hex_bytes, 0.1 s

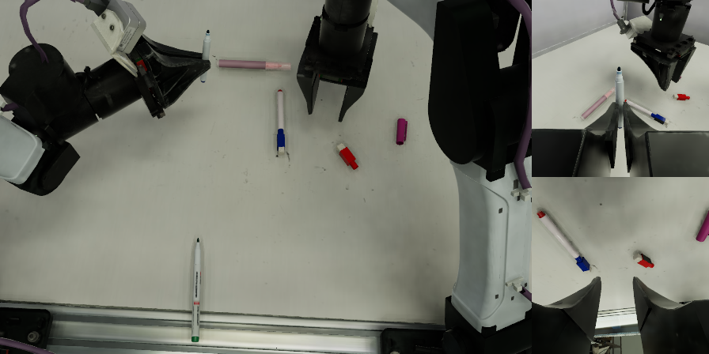R 91 633 426, 2 100 -4, 96 -3 -28, 40. L -85 561 445, 83 -6 56, 55 -5 -83, 8. Camera 704, 0 90 44, 100 -1 0

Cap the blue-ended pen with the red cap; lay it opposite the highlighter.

79A82C81F8048016758AD800800800800800800FFF
